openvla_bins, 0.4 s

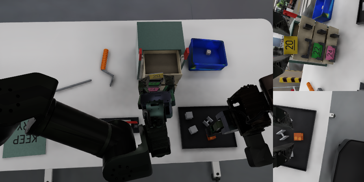R 261 132 802, -3 38 92, -97 20 -12, 32. L 61 -45 765, 5 -59 80, -99 10 14, 43. Camera 858, 4 -38 -92

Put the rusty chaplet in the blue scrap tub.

126 140 155 128 128 132 88 126 124 136 124 127 130 85
